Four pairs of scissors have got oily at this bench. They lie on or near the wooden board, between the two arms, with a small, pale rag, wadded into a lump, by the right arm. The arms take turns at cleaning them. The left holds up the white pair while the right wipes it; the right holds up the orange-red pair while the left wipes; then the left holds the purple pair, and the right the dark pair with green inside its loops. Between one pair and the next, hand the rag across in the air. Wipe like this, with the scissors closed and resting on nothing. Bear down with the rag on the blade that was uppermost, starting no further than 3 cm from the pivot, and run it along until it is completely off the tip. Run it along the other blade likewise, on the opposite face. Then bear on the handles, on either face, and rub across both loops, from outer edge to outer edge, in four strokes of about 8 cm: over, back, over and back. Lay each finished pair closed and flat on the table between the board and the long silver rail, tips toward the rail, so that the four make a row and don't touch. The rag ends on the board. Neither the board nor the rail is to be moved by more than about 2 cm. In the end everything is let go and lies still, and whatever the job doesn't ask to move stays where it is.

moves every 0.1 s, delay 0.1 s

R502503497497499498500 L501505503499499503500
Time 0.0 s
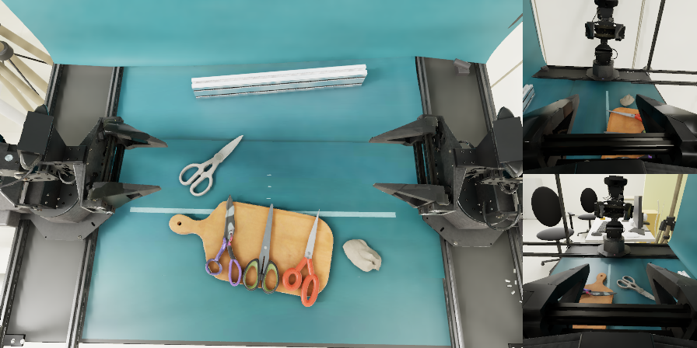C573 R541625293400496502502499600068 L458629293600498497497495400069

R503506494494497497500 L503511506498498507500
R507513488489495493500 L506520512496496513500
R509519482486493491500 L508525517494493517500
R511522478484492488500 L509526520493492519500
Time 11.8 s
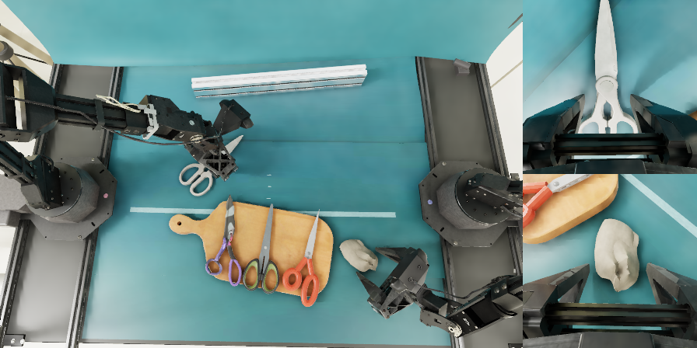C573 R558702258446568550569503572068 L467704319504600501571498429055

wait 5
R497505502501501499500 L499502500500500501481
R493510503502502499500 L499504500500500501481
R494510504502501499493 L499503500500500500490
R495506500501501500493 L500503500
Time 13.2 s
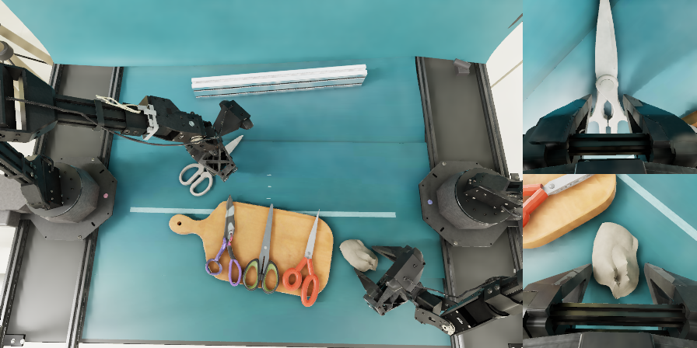C573 R556703260446566552570501571063 L467704319503600502571499429037

R499504498500500499460 L500503500499500500463
R499504498499500499460 L499503500500500501472
R499504497499500500460 L500503500500500500473
R499504497499500500460 L500503500500500500473
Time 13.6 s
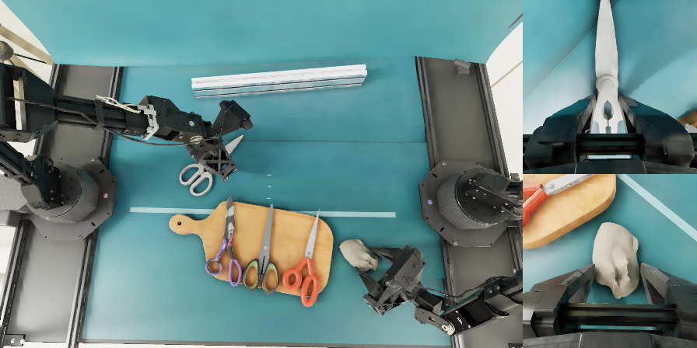C573 R556703260446566552570501571054 L467704319503600501571499429028

R499499498 L500499500
R499494497 L500494500
R499484497496500500490 L500481499500499501490
R498476498494500500490 L502468499500498500490
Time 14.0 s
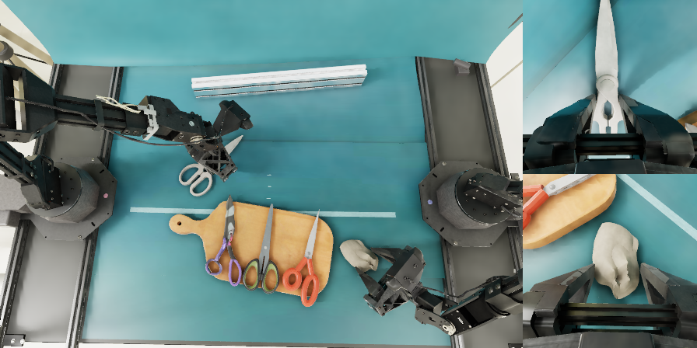C573 R556702260446567551570502571054 L466704318502600501571500429028

R498476501490501501490 L507457498500495498490
R498480503487501502490 L511451496501494497490
R498484502487501502490 L512454495501494497490
R498485503486501503490 L512454493501495497490
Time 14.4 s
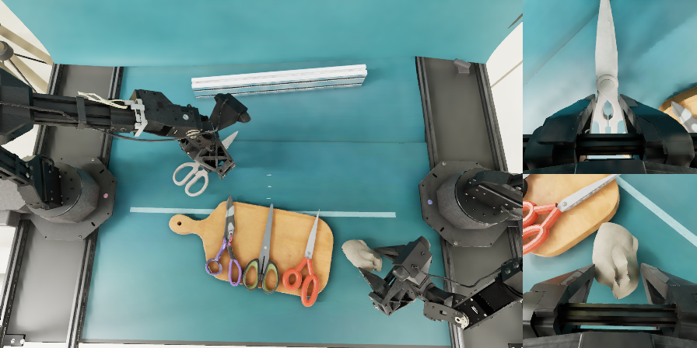C573 R556694260445572542571513569054 L465693316499600500575501434028

R497485503486501503490 L513453492500494497490
R496486504486502503490 L513453491500494497490
R496486504486502504490 L513452489501495497490
R495486504486502504490 L513451488501495497490
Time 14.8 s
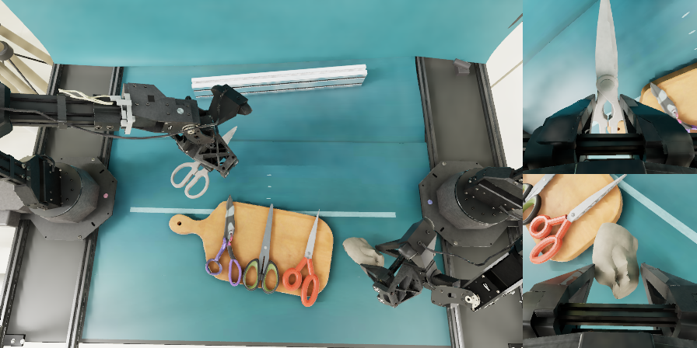C573 R555688261443576530571528564054 L467680312499600500579501439028

R495486504486502504490 L513453488501495497490
R494486505486503505490 L512452489501495497490
R494486506486503505490 L512452488500495497490
R494486506487502505490 L512452487500496497490
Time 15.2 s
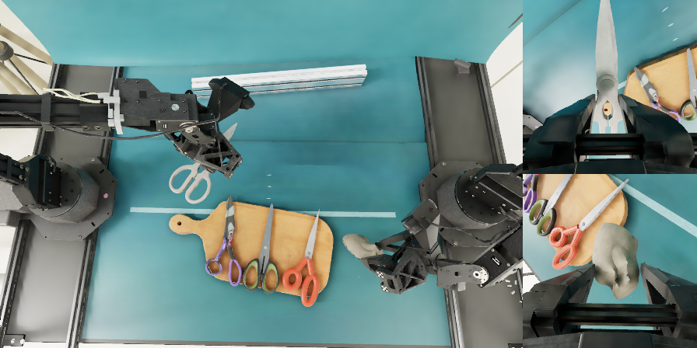C573 R554683263439577519572543555054 L470667307498600500583501444028

R493486507487503506490 L512452487501495497490
R493486508487503506490 L511451487501495498490
R492486507488503506490 L511453487501495498490
R491485508488504507490 L510453488501495497490
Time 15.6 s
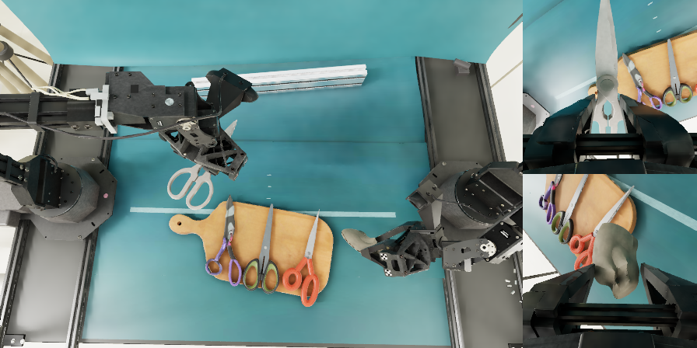C573 R552677266434575508570557543054 L472653302498600499586502449028

R491485509488504507490 L510454488501495498490
R491486508489503507490 L509459489501495498490
R489483511487505508490 L508464491500496498490
R487479514486506510490 L507469493500496498490
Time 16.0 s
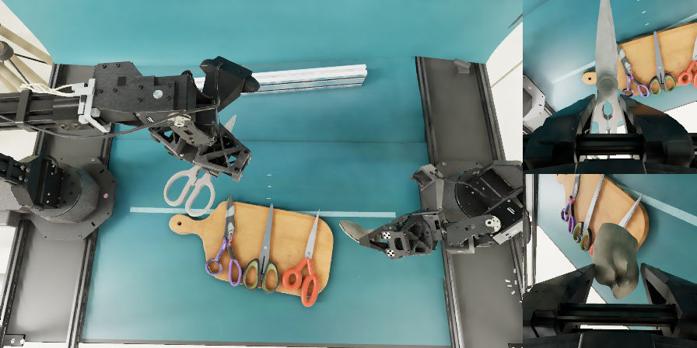C573 R549671270427569501566569528054 L474640297498600499589502455028

R484475518485507512490 L505478497500497498490
R482473520485508513490 L504487500
R480472522486508513490 L503492501
R479472523487508513490 L503493502
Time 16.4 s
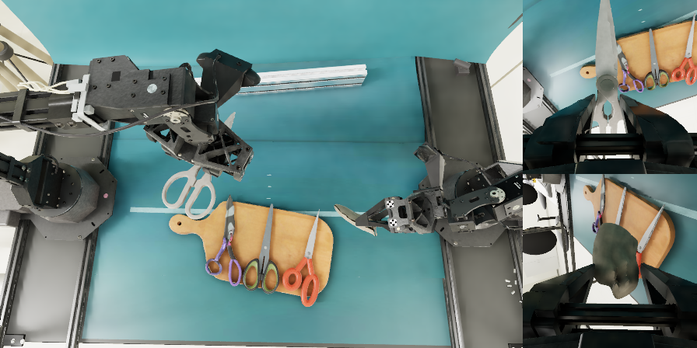C573 R545663276419558497558581509054 L475635295498600499590502457028

R484481516492505509490 L503493502
R483481516493504509490 L503493502
R481477517493504510490 L502496502
R479475521492505510490 L502498502
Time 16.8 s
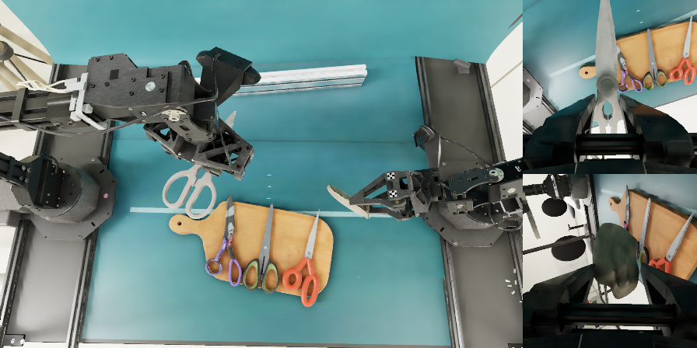C573 R540655283411547498547588493054 L475634295499600499590501457028

R477472521493504510490 L501499501
R474471521493503511490
R472469524492503511490
R479478517495502508490
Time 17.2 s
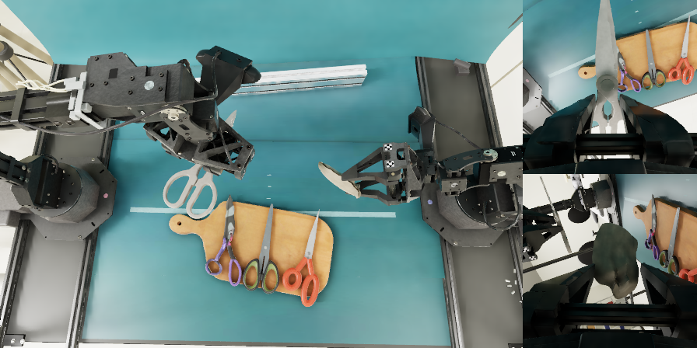C573 R534647292406534501533592479054 L476633295500600499590500457028

R478478516497500508490
R475475517496499509490
R471470525495501511490
R477477519496501508490
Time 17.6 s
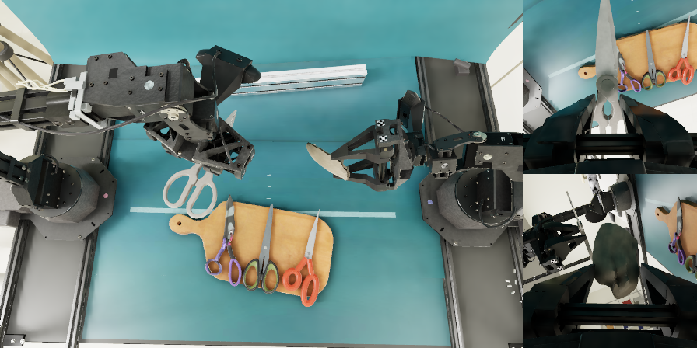C573 R528640299403525501524593473054 L476633295500600499590500457028

R476477517497499508490
R472475518496497509490
R469471525495497511490
R476477519497497509490
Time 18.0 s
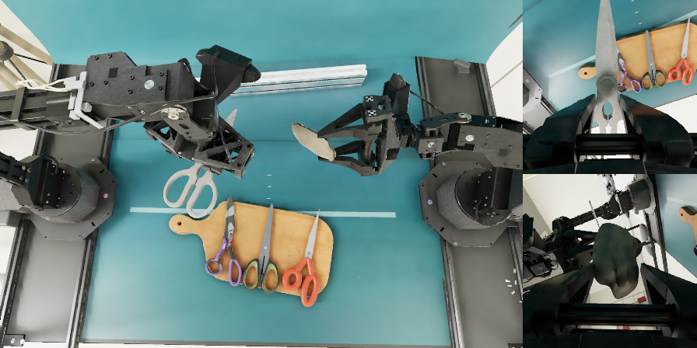C573 R521634306401516500515593467054 L476633295500600499590500457028

R474478517497496509490
R469476517496494510490
R465473521495493512490
R475479517497495509490
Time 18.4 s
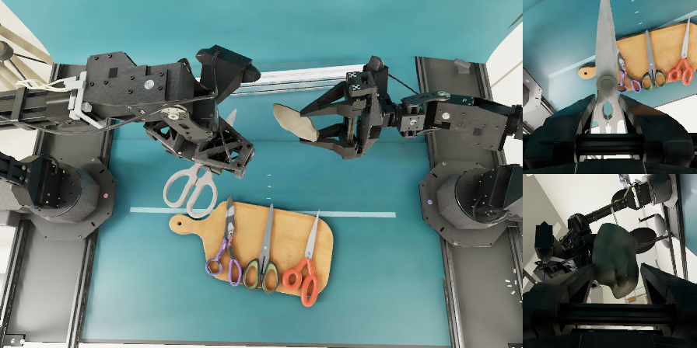C573 R513628312400507494509592463054 L476633295500600499590500457028

R472480512497492510490
R465481510497489511490
R465480510497489511490
R465485502496487511490
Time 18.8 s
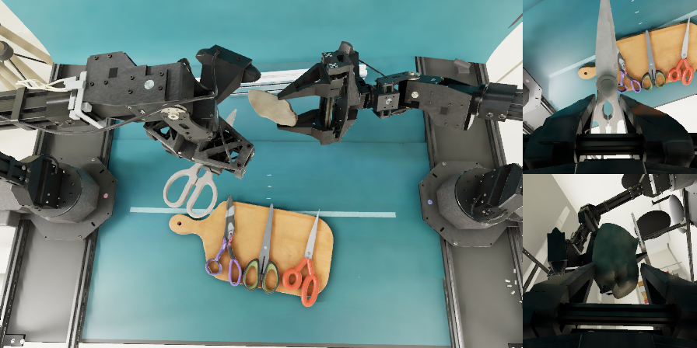C573 R503623315401497484504591458054 L476633295500600499590500457028

R466489494496486510490
R473491492497488508490
R480492487498491506490
R484492484500492505490
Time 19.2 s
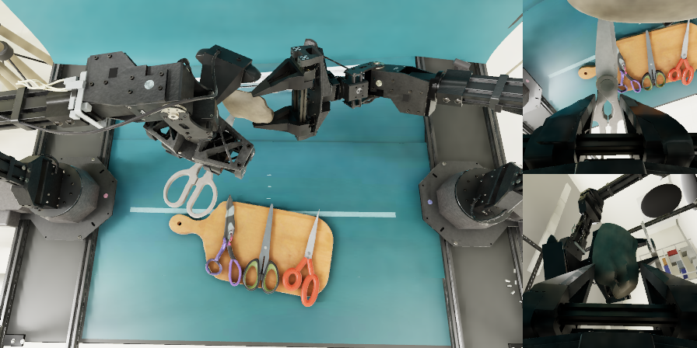C573 R494622315404489472503589454054 L476633295500600499590500457028

R486493483500493505490
R488492485500494505490
R490493488500496504490
R492491492500497504490
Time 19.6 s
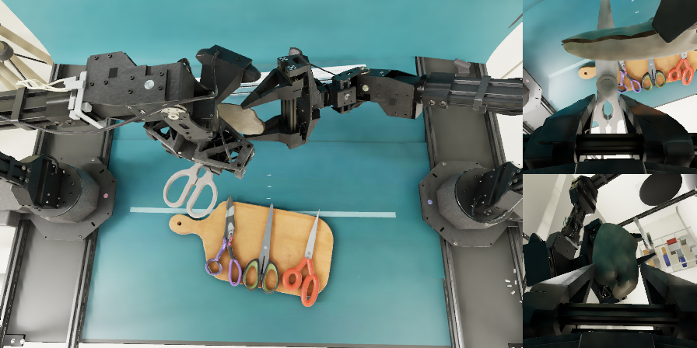C573 R490623310407487465505588453054 L476633295500600499590500457028

R493491493501497504490
R493490493501498504490
R493491491501498504490
R492492490500497504490
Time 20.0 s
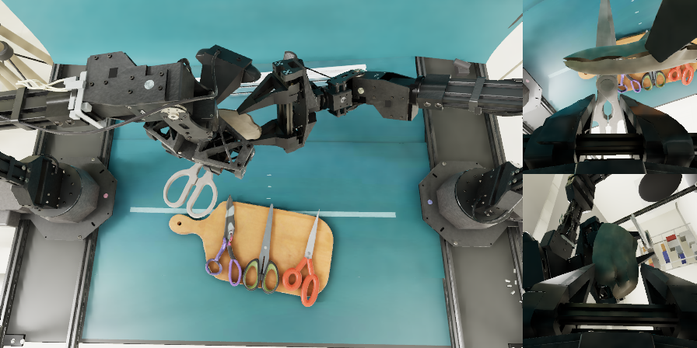C573 R489623308408487463506588453054 L476633295500600499590500457028

R493492493501498504490
R495490496501499504490
R496490498501499504490
R497489499501499504490
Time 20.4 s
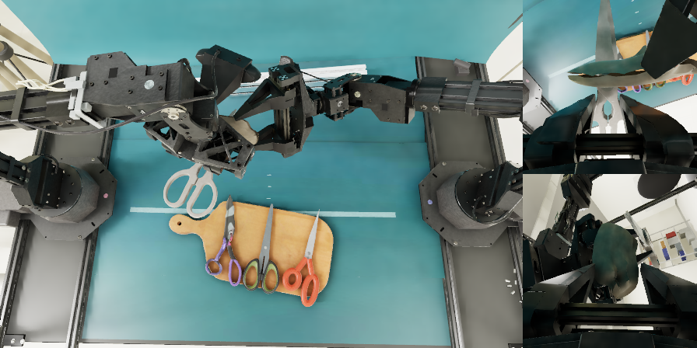C573 R488623306409487462507588453054 L476633295500600499590500457028

R497490500501499504490
R497490499501499504490
R497493500501500503490
R498496500
R499498499
